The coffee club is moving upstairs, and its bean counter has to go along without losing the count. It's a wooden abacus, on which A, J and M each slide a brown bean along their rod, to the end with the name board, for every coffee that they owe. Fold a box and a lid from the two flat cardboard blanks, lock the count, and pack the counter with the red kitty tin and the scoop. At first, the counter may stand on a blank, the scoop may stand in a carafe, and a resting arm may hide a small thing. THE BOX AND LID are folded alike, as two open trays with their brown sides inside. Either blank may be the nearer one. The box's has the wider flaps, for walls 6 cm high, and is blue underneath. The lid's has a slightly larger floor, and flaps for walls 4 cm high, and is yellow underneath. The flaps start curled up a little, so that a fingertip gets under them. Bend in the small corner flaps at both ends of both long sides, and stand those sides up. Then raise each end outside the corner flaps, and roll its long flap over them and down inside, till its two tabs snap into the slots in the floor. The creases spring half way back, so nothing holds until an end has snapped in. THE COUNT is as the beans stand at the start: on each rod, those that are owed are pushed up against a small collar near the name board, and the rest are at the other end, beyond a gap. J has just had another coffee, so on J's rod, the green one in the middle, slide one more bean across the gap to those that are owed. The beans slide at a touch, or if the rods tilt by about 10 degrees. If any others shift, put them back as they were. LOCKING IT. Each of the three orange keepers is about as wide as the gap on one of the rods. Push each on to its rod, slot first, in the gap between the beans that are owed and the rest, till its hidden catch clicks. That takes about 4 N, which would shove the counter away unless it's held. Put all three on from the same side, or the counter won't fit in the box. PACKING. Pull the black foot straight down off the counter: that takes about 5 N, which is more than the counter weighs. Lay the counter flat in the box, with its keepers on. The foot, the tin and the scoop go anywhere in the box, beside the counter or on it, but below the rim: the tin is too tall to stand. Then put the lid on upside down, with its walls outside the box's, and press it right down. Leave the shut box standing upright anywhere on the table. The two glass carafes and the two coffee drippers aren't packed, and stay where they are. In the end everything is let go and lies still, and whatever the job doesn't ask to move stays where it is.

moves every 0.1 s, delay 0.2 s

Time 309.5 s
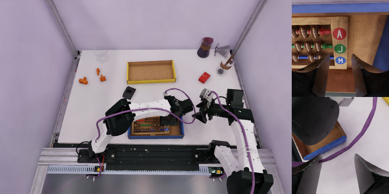C560 R559700347422548540548504588058 L527734340497596527600504500040

L450470504
L457477507502499500500
L458481508502499500500
L459483508503500500500
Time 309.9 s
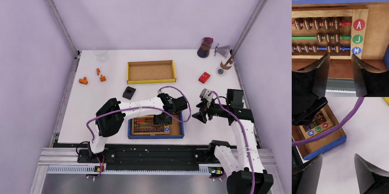C560 R559700347422548540548504588058 L513727339494596526600506500040

L464485507503500500500
L463483509504499499496
L467482510505499499500
L465485510504499499500
